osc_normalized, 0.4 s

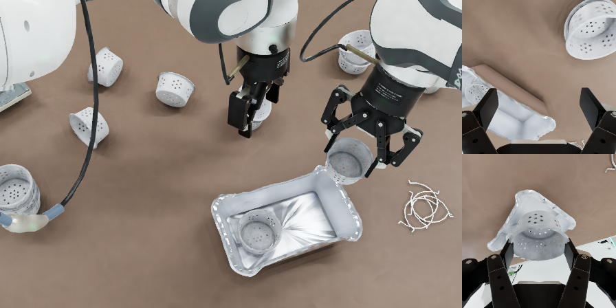R 400 -216 149, -36 24 -90, -54 -84 -1, 68. L 480 -79 125, -18 -8 -98, 86 -50 -11, 88. Camera 2 -2 867, 48 -4 -88, 4 -100 7

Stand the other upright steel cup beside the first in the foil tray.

[-0.174, 0.162, -0.140, 0.001, 0.009, 0.109, 0.36, 0.270, 0.009, -0.041, -0.194, 0.133, -0.024, -0.99]
